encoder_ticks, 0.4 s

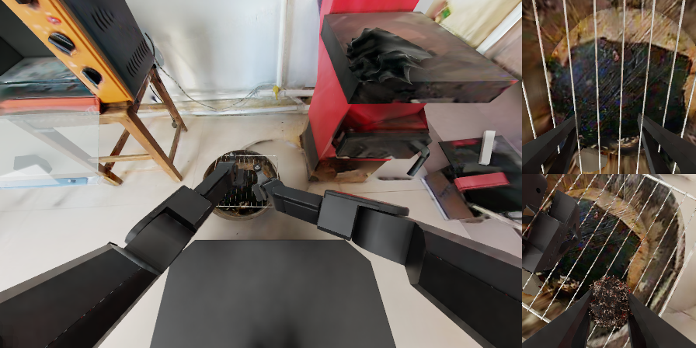R joints -31 7 78 -61 -50 -29 32, 534 28 144, 44 24 -86, 47 -88 0, 39. L joints 26 -7 -37 47 33 18 -52, 582 152 117, 22 -3 -97, -3 -100 2, 73. Torso joints 305. Base. Camera 219 26 808, 50 0 -86, 0 -100 0
1697,2125,2938,1354,1485,1717,2409,39,2348,1963,1631,2580,2420,2253,1458,73,305,0,0,2048

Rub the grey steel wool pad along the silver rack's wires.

1700,2125,2940,1354,1485,1718,2409,34,2348,1963,1631,2580,2420,2254,1458,33,305,0,0,2048
